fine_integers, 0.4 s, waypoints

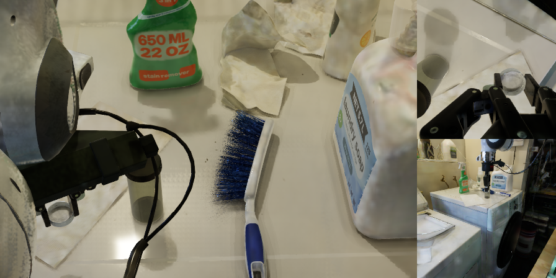R 530 153 93, 0 0 -100, -58 82 0, 32. Camera 83 -93 756, 66 9 -74, 15 -99 1
52982,15337,9344,-9518,29919,-21,3244

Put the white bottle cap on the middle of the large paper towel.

63272,18534,7191,-9538,29963,-27,16
